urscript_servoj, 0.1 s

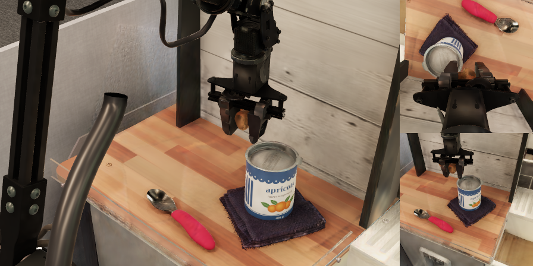R joints 11 16 10 0 64 -9, 334 67 120, -1 -1 -100, -34 94 -1, 24. Camera -148 -392 549, 56 62 -55, 75 -67 0
servoj([0.1899, 0.2813, 0.1804, 0.0041, 1.1141, -0.1568])
rq_move(131)

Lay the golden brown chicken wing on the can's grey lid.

servoj([0.0714, 0.2450, 0.2439, 0.0025, 1.0873, -0.2532])
rq_move(162)
